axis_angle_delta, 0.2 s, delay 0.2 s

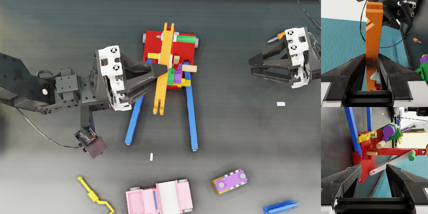R 125 -179 112, -12 94 -32, 11 33 94, 34. L 74 4 199, 20 -98 -1, -11 -1 -99, 14. Camera -149 -10 780, 27 2 -96, 3 -100 -1

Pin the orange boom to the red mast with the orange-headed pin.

right position: 0.0 0.0 0.0; rotation: -0.26 -0.41 0.87 0.1; gripper: 3.4
left position: -0.1 0.0 -0.4; rotation: -0.05 -0.58 -0.81 0.2; gripper: 0.0
